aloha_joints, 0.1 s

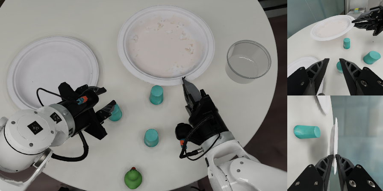R joints -109 -47 56 -116 -57 40 -12, 415 -170 108, 99 4 -14, 14 1 99, 2. L joints 53 -39 -30 -109 -32 33 -18, 437 23 107, 43 -62 -66, -89 -39 -22, 27. Camera 168 20 750, 35 -12 -93, -31 -95 0
[0.932, -0.677, -0.528, -1.908, -0.565, 0.578, -0.306, 0.37, -1.906, -0.812, 0.972, -2.022, -0.992, 0.701, -0.211, 0.03]

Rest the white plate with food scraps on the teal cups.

[0.932, -0.591, -0.496, -1.923, -0.457, 0.463, -0.332, 0.37, -1.981, -0.796, 0.967, -2.077, -1.047, 0.700, -0.220, 0.00]
